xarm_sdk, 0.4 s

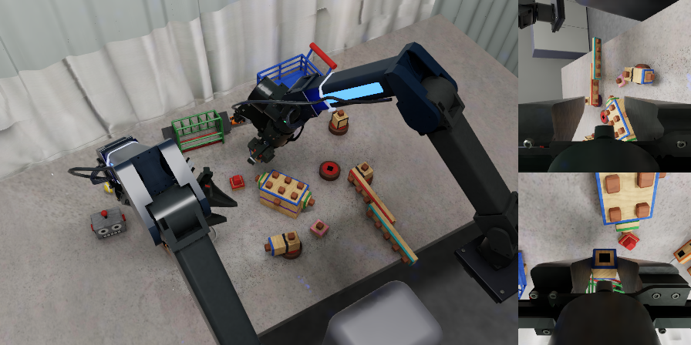R 468 -24 102, 33 18 -93, -38 92 4, 31. L 316 148 197, -37 -78 -50, 8 51 -86, 45. Camera -169 354 1037, 51 -29 -81, -51 -86 -1
right.set_servo_cartesian([468.4, -23.7, 101.9, 177.2, 21.7, -158.4])
right.set_gripper_position(313)
left.set_servo_cartesian([315.9, 147.8, 196.5, -120.1, -7.2, 158.8])
left.set_gripper_position(458)

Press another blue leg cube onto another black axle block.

right.set_servo_cartesian([445.3, 3.2, 112.4, 174.3, 23.3, -141.3])
right.set_gripper_position(0)
left.set_servo_cartesian([330.7, 147.4, 183.4, -116.0, -6.7, 161.1])
left.set_gripper_position(470)
